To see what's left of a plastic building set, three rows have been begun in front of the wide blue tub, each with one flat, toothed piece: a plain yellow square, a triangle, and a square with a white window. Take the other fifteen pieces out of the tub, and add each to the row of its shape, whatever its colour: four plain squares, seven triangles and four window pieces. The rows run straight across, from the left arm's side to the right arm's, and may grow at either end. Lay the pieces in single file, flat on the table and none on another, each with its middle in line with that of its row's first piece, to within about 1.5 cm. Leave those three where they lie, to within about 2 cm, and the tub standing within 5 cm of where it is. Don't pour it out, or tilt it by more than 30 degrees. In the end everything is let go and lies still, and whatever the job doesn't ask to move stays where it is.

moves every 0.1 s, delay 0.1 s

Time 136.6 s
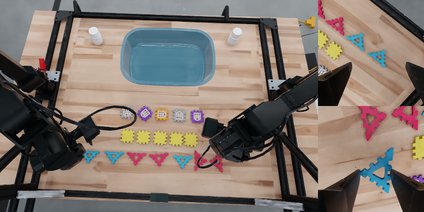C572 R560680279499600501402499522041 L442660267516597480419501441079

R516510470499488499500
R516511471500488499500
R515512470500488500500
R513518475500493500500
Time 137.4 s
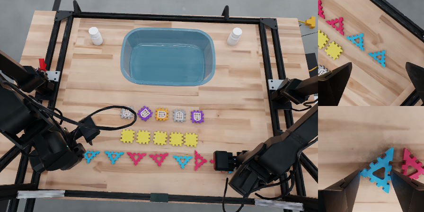C572 R569692262500600500400499504041 L442660267516597480419501441079

R501501500500500500514
R501482501500500500510
R500465500
R500449500499500500526
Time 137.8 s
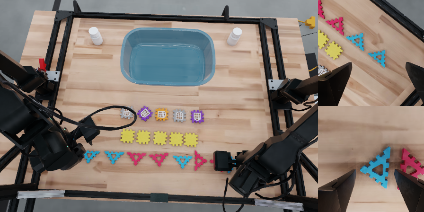C572 R569686262499600500400499504054 L442660267516597480419501441079

R501443501500500500526
R501440501500500500516
R501440501
R500464500
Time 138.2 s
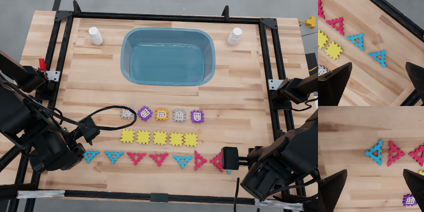C572 R569663262500600500400500504079 L442660267516597480419501441079

R500488500
hold
hold
hold
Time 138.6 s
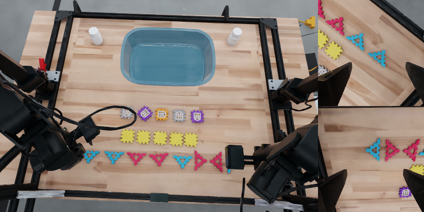C572 R569659262500600500400500504079 L442660267516597480419501441079

hold
hold
hold
hold
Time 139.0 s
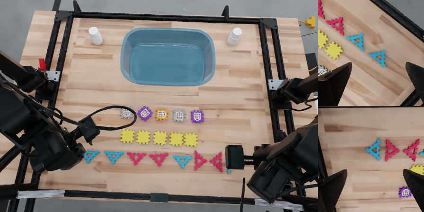C572 R569659262500600500400500504079 L442660267516597480419501441079

hold
hold
hold
hold
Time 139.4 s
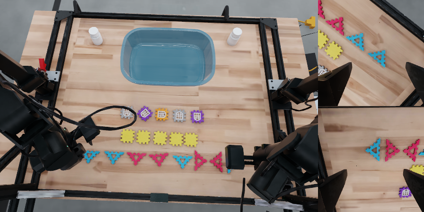C572 R569660262500600500400500504079 L442660267516597480419501441079

hold
hold
hold
hold
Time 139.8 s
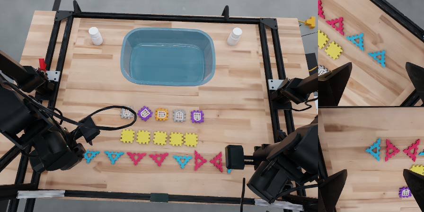C572 R569660262500600500400500504079 L442660267516597480419501441079

done
